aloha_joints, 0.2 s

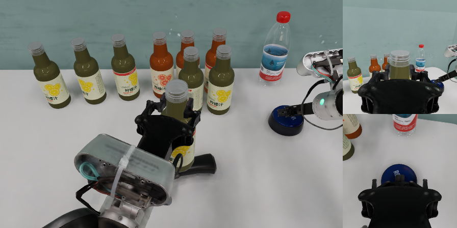R joints 41 45 -44 -84 74 47 -27, 587 -276 59, 64 7 -77, 11 -99 0, 0. L joints -10 34 53 -127 -18 20 38, 431 19 261, 93 -37 -1, -37 -93 0, 36. Camera 110 25 588, 68 0 -73, -4 -100 -4
[-0.174, 0.595, 0.922, -2.218, -0.308, 0.353, 0.665, 0.54, 0.708, 0.793, -0.765, -1.472, 1.298, 0.813, -0.478, 0.00]

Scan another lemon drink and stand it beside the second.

[-0.176, 0.594, 0.919, -2.218, -0.306, 0.349, 0.665, 0.00, 0.699, 0.787, -0.780, -1.452, 1.280, 0.790, -0.458, 0.00]
